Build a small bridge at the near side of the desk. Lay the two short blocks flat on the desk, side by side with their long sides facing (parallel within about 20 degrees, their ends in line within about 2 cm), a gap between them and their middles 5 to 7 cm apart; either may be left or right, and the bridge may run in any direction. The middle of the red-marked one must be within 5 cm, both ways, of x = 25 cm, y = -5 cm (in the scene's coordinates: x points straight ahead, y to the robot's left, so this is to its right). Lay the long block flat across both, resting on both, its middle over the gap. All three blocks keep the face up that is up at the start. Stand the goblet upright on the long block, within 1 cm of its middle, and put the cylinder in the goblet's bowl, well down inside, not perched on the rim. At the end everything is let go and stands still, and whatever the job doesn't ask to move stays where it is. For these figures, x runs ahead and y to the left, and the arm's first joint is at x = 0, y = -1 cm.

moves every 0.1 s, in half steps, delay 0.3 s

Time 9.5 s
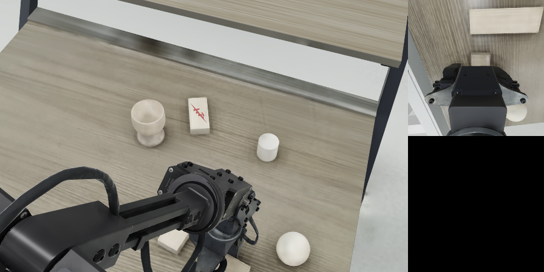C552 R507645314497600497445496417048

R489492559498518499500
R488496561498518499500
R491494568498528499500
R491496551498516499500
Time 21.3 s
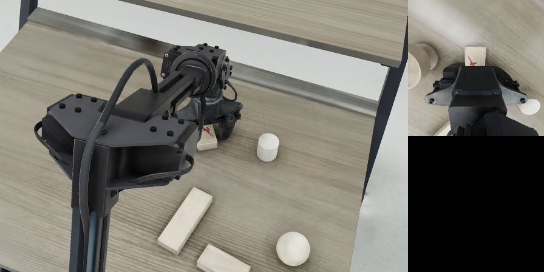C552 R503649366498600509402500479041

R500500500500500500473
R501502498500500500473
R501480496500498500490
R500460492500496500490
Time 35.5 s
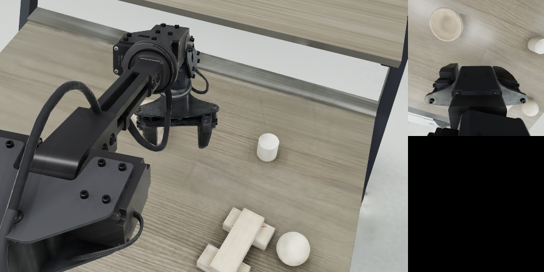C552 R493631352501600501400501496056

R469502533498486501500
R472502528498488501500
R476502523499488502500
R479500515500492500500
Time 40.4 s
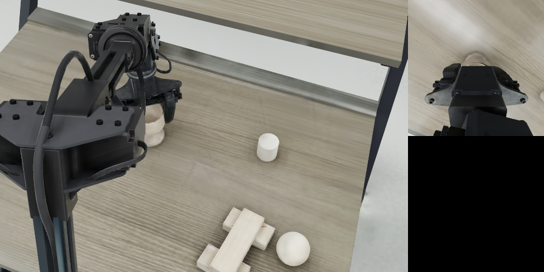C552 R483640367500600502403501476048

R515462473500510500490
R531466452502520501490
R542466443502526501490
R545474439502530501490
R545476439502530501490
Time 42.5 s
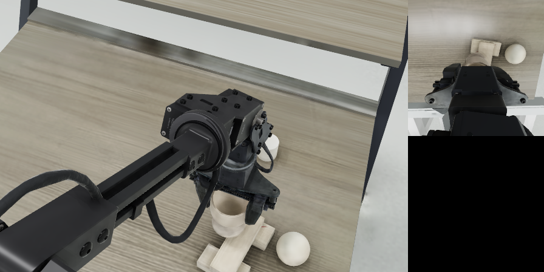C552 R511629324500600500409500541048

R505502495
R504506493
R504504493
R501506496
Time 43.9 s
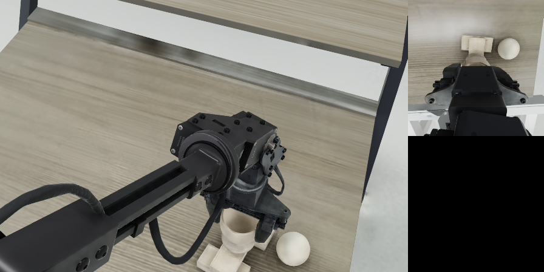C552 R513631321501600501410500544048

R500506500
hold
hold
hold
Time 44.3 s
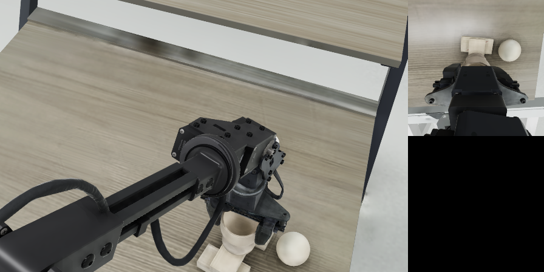C552 R513633321501600502410500544048

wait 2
R500500500500500500514
R498496499500500500510
R500460500500500500508
R500424500
R508442523501498498500
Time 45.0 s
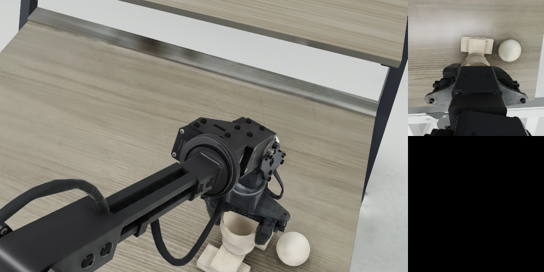C552 R513633321501600502410500544052

R515472545505496495500
R516504558501492498500
R516518566498488501500
R517524571498488501500
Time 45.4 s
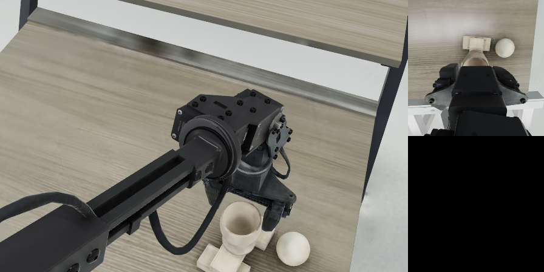C552 R515625322500600501410500544056

R509516544498492499500
R509516544498492499500
R516520558498490499500
R519526569498486499500
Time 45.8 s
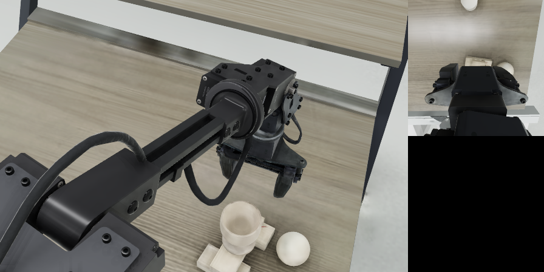C552 R518628333499600500408499539056

R507520543498490499500
R506520539498492499500
R509518544498492499500
R511520544498492499500
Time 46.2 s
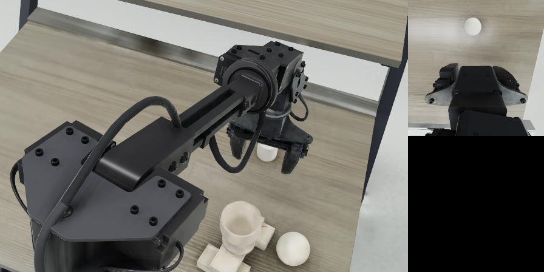C552 R522632344499600501406499535056

R505518534498492499500
R503514528498494499500
R501508521
R500508516
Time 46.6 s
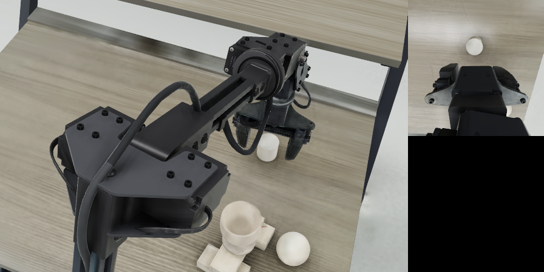C552 R524635351499600501405499532056

R500506515
R500506515499496498500
R500506515
R500506515
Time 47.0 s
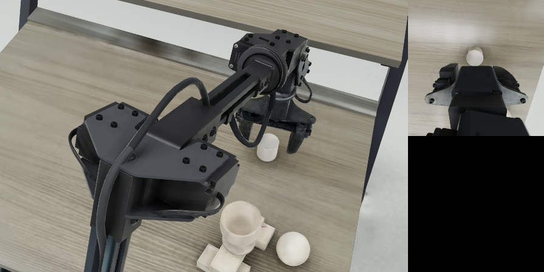C552 R525638355499600501405499530056

R500506515
R498502508
R497500503
R497498503
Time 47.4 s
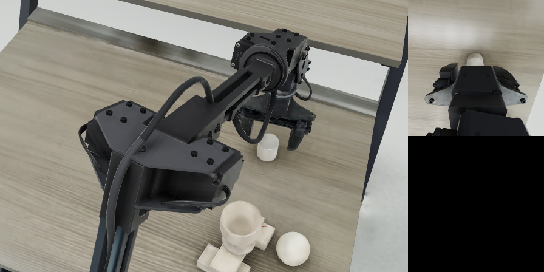C552 R526639358499600501405499530056

R497496503
R496496501
R496494501
R497496503
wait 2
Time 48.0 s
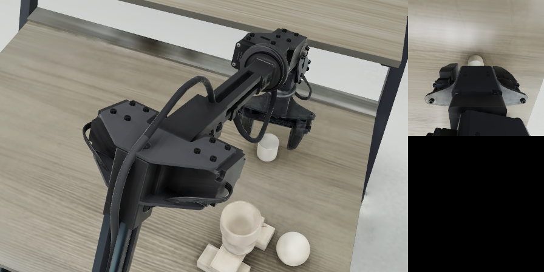C552 R526640358499600501404499529056

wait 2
R500506500
R502512501
R504516501
R502514501
R500514500
R501514498
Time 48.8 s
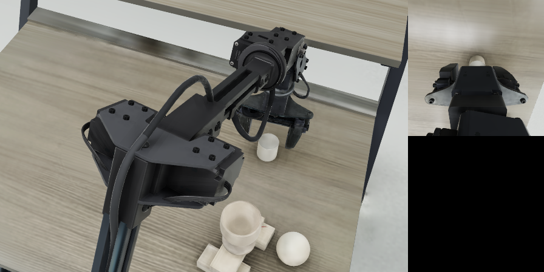C552 R525640359499600500404499529056

R501518498
R501518496
R499520496
R499514498
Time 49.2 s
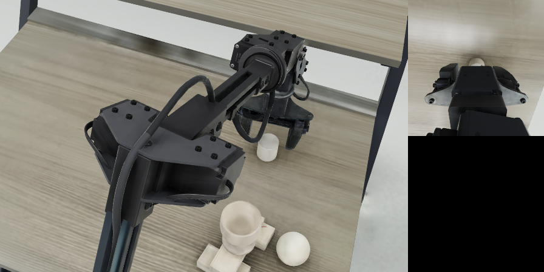C552 R526641359500600502404499529056

R499510498
R501506498
R501504498
R501504498
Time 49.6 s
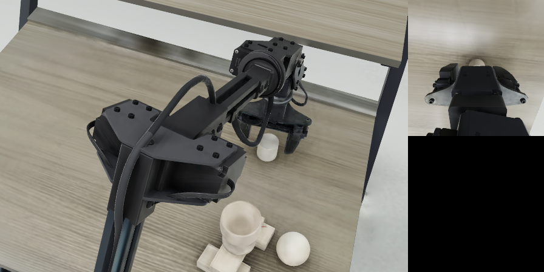C552 R525644359500600501404499529056

R502504499
R500504500
hold
hold
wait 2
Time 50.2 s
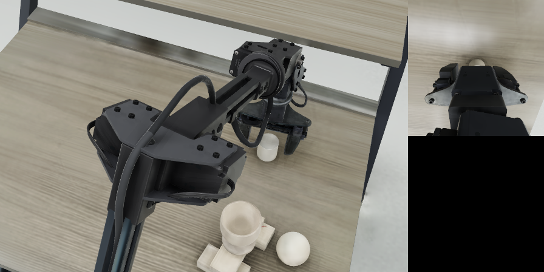C552 R525644359500600502404499529056

R500500500500498500460
R501500498500500500460
R500500500500500500460
R500500500499500502473
R501500498499500502473
R501502498500500500473
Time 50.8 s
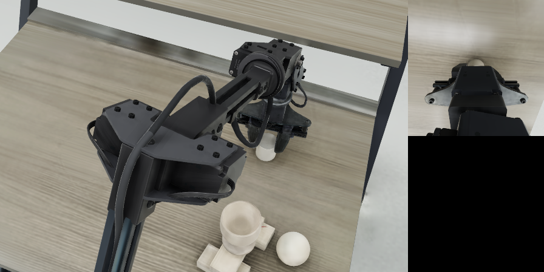C552 R525644359500600502404499529028

R501482498
R499462498
R490436468500498500490
R481418439502494499490
R478404424505492497490
R479408420504492499490
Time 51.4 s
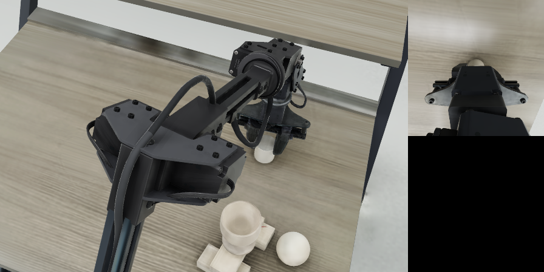C552 R525643357498600499404499528028

R480416412502494499490
R478422410504494499490
R479440420504496499490
R484462436
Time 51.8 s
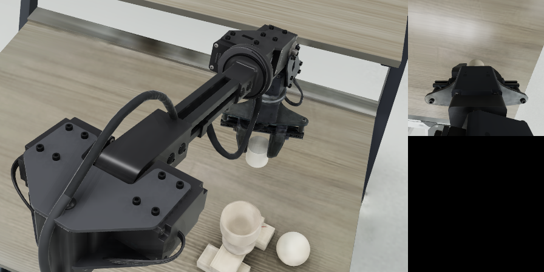C552 R519627344499600500402499521028

R489476454502500499490
R491490463
R492498467502498501490
R493502471
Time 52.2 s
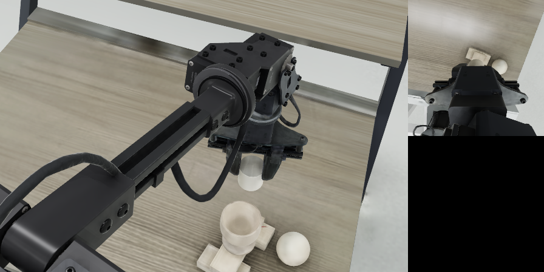C552 R516617330500600501401500517028

R495504478
R497506487
R497508489
R498508491
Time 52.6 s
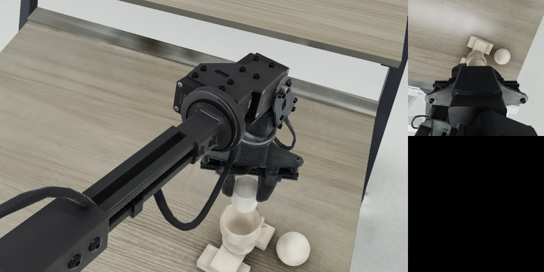C552 R514618323499600499401499515028

R500510494
R501510496
R501508498
hold
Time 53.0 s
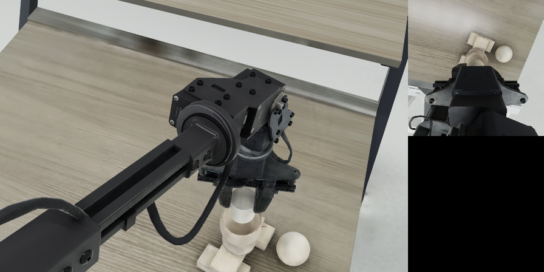C552 R513620321499600500401499516028

hold
hold
hold
hold
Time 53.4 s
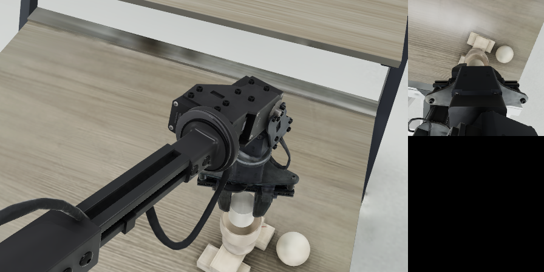C552 R513621321500600500401500516028

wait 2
R499506502
R499512502
R499514502
R498514501
R497514503
R497516503
R498518501
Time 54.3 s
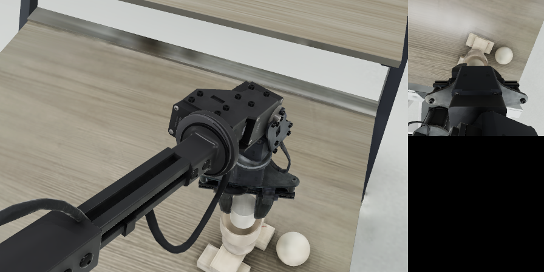C552 R514623321501600502401500516028

R496518501
R496518501
R498516501
R498510501
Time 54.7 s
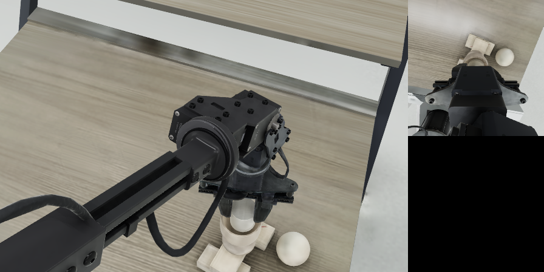C552 R514625321501600502401501516028

R499504502
hold
hold
hold
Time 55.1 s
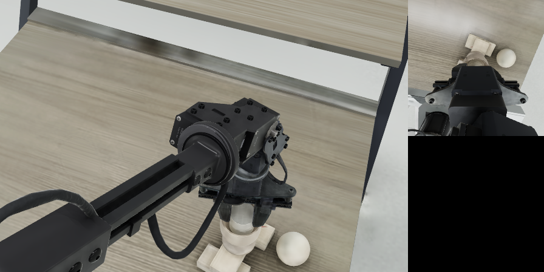C552 R514627321501600502401501516028

hold
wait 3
R498498499500500500529
R498496499500500500529
R498474501500500500524
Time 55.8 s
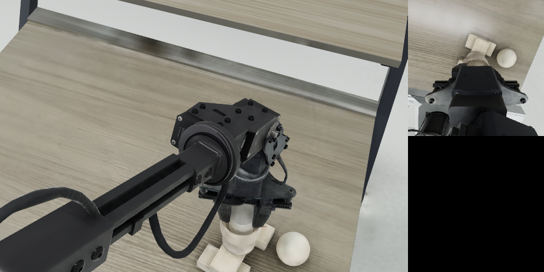C552 R514628321500600501401500516028

R500454500500500500505
R500434500
R501420502
R502448501
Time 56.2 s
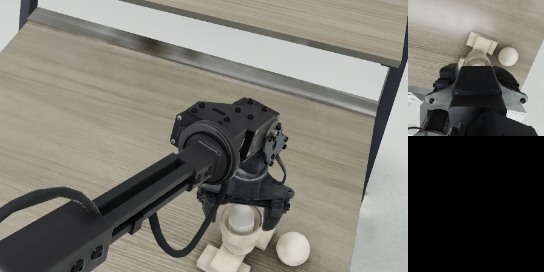C552 R513627321499600499401499516056

R500480500
R499494498
R499496498
R501496498
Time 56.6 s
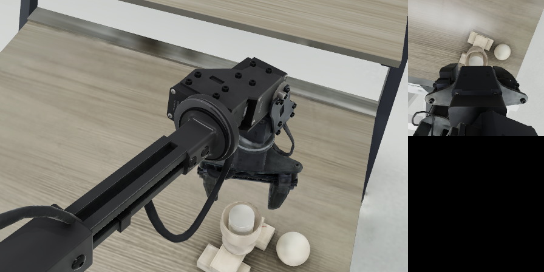C552 R513616321499600500401500516056

R501496498
R501496498
hold
hold
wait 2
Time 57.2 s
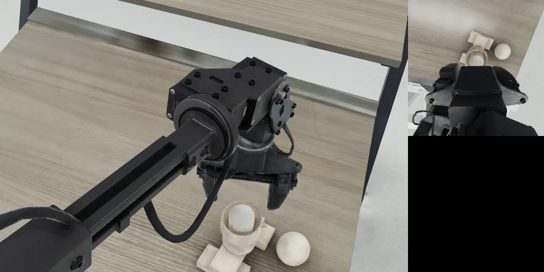C552 R513616321499600500401499516056

hold
hold
hold
hold
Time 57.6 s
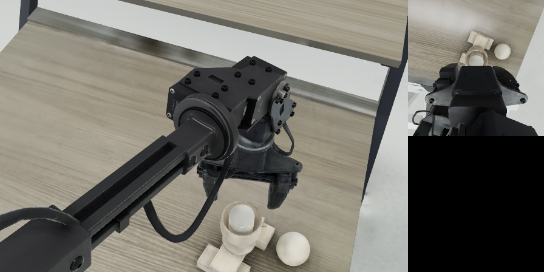C552 R513616321499600500401499516056

hold
hold
hold
hold
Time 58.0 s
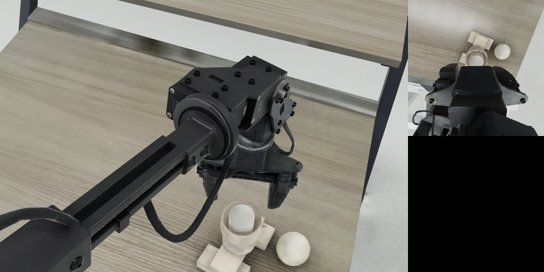C552 R513616321499600500401499516056

hold
hold
hold
hold
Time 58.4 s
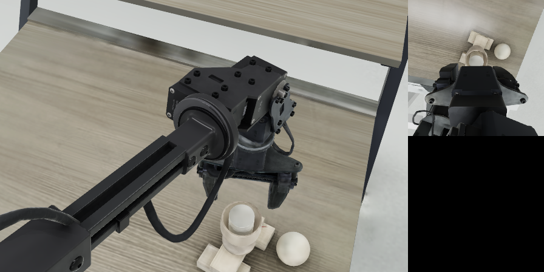C552 R513616321499600500401499516056

done
